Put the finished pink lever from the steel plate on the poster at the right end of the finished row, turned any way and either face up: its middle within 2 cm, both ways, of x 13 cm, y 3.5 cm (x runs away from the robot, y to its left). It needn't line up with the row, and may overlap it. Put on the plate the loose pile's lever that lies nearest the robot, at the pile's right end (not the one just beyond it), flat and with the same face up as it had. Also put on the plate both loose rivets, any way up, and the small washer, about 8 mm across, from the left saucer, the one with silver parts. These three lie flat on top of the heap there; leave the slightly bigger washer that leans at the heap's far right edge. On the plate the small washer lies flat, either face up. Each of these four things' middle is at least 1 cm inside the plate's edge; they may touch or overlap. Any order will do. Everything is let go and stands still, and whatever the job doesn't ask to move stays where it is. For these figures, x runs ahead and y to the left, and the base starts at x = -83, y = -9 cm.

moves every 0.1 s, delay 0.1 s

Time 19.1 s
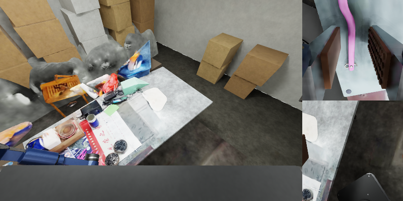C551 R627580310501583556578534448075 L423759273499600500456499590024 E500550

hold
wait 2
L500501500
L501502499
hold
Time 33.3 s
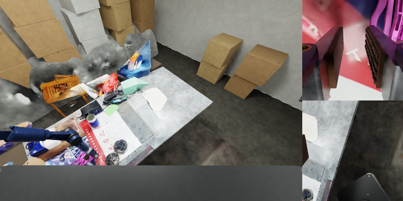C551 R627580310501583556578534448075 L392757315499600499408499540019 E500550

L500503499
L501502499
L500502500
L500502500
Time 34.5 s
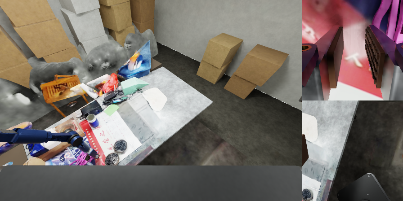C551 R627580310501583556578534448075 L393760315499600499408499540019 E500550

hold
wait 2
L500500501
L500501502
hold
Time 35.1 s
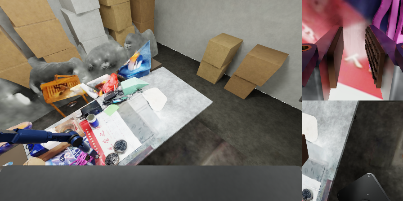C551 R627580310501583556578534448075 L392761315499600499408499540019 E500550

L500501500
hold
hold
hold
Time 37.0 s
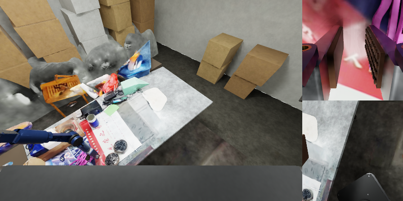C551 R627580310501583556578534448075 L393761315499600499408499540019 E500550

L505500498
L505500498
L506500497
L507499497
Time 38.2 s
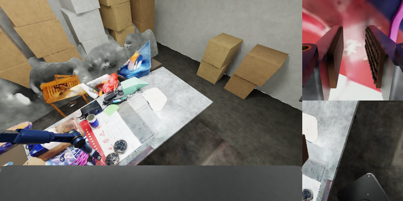C551 R627580310501583556578534448075 L397760313499600499408499540019 E500550

L497499501
L497499501
L497500501
L497500502
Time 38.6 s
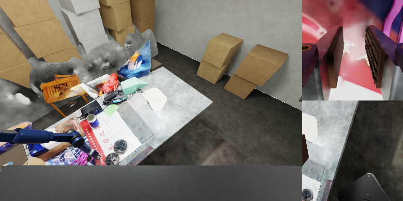C551 R627580310501583556578534448075 L396760313499600499408499540019 E500550

hold
L498499501
L497499501
L498499501
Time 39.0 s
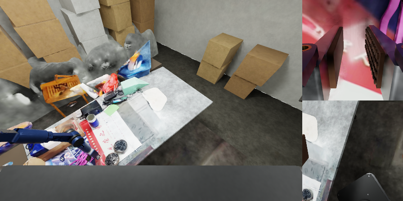C551 R627580310501583556578534448075 L394760314499600499408499540019 E500550

L498500501
L497500501
hold
L498499501
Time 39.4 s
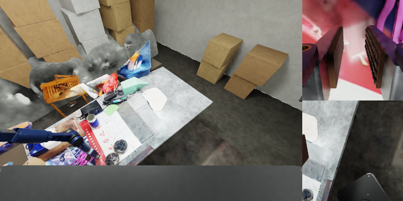C551 R627580310501583556578534448075 L394759314499600499408500540019 E500550

L498499501
hold
hold
hold
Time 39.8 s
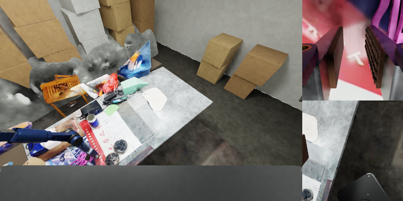C551 R627580310501583556578534448075 L393759315499600499408499540019 E500550

hold
L500501500
L500502500
L499502500
L500502500
L500503500
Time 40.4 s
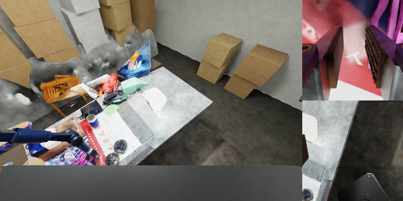C551 R627580310501583556578534448075 L393760315499600499408499540019 E500550

hold
hold
hold
hold
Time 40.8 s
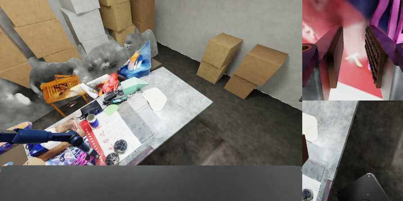C551 R627580310501583556578534448075 L393760315499600499408499540019 E500550

hold
hold
L500501500
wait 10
L500501500
hold
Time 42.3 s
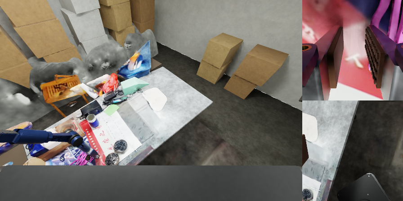C551 R627580310501583556578534448075 L393761315499600499408499540019 E500550

hold
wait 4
L500501500
hold
hold
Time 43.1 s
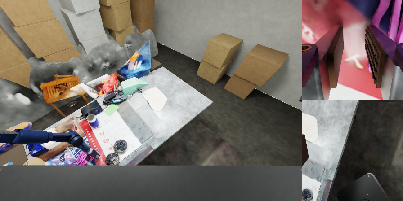C551 R627580310501583557578534448075 L393761315499600499408499540019 E500550

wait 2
L504499498
L507499497
L505500498
L505500498
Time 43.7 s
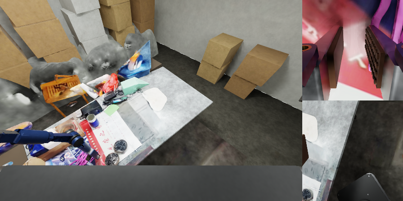C551 R627580310501583556578534448075 L394761315499600499408499540019 E500550

L506500497
L507500497
L505500498
L503499499
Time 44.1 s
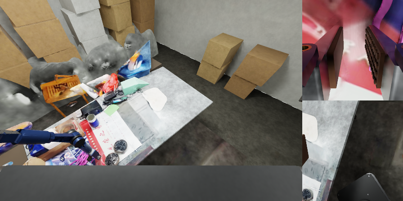C551 R627580310501583556578534448075 L396761314498600500408499540019 E500550

L501498499
L500498499
L500497500
L498498501
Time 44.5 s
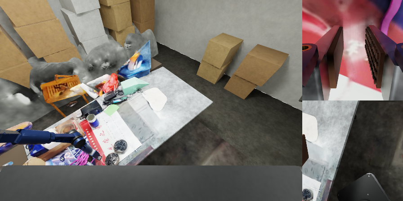C551 R627580310501583556578534448075 L397761313499600499408500540019 E500550

L496499501
L496499502
L497499502
L497499501
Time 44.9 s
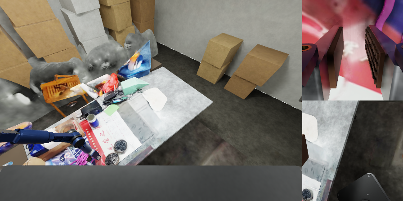C551 R627580310501583556578534448075 L396760313499600499408499540019 E500550

L497499501
L498500501
L498500501
L498499501
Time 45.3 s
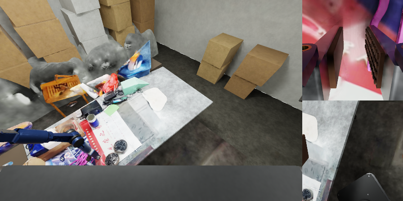C551 R627580310501583556578534448075 L395760313499600499408500540019 E500550

L498499501
L498500501
L498500501
L498499501
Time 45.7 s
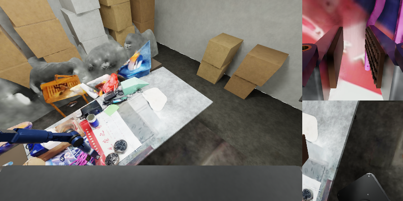C551 R627580310501583556578534448075 L395760314499600499408500540019 E500550

L498499501
L498499501
L498500501
hold
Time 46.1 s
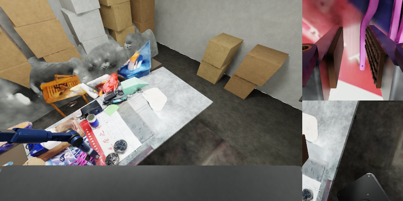C551 R627580310501583556578534448075 L394759314499600499408500540019 E500550

hold
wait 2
L497501501
L493502502
L495503501
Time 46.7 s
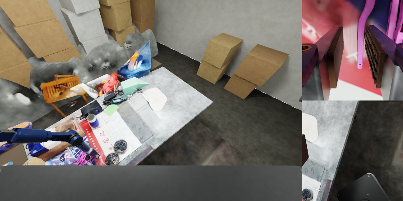C551 R627580310501583556578534448075 L392760315499600499408500540019 E500550

L499504500
L501503500
L501502500
L500502500
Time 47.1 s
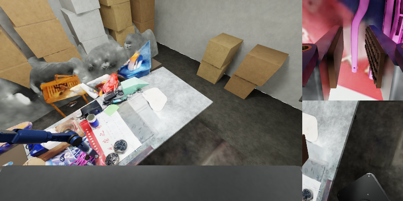C551 R627580310501583556578534448075 L391761315499600499408499540019 E500550

L500502499
L500502499
L500502500
L500501500500499500494
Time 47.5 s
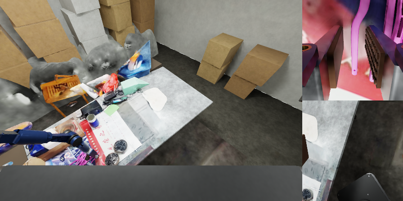C551 R627580310501583556578534448075 L391762315499600499408499540019 E500550

L501500500500499500494
L501500500500500500490
L500500500500500500492
L500500500500500500494
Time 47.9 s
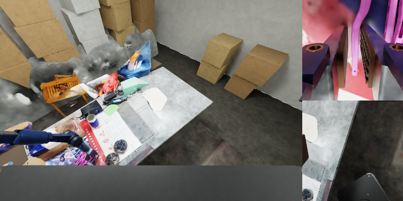C551 R627580310501583556578534448075 L392762315499600499408499539006 E500550

L500500500500500500495
L500500500500500500495
L500500500500500500495
L500493500500500500504
L500487500
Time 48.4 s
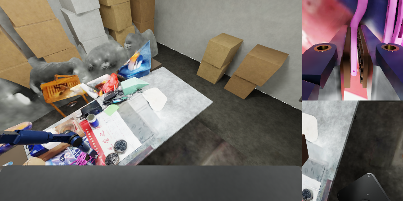C551 R627580310501583556578534448075 L392762315499600499408500539005 E500550

L503483490500505500500
L507482480500509500500
L508482477500510500500
L507483477500511500500
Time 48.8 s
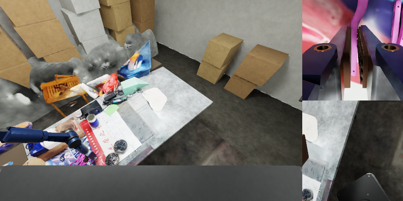C551 R627580310501583556578534448075 L395753308499600499413499549005 E500550

L504491487500506500500
L500498497
hold
hold
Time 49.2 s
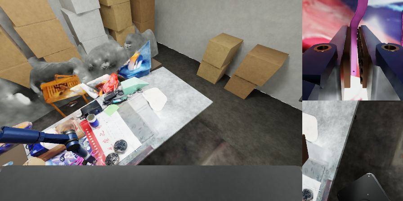C551 R627580310501583556578534448075 L396751305499600499415500553005 E500550

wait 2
L502500494
L505501489500501500500
L506501487500502500500
L505501487500502499500
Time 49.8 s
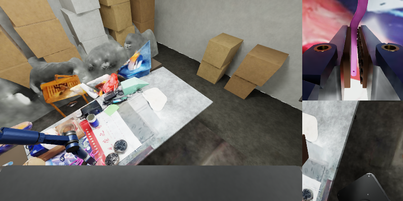C551 R627580310501583556578534448075 L396751301498600500416499554005 E500550

L505501487
L505501487500501500500
L505501487500502500500
L505501487
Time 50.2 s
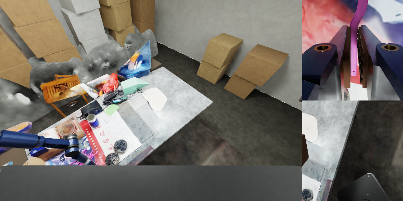C551 R627580310501583556578534448075 L398752297499600500417499556005 E500550

L506501487500502500500
L506501487
L506501487499501500500
L505501487499502500500
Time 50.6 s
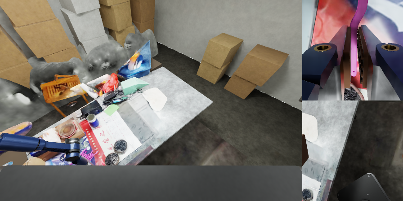C551 R627580310501583556578534448075 L400752291499600500418499558005 E500550

L505502488
L505502487500501500500
L506502487500502500500
L506502487
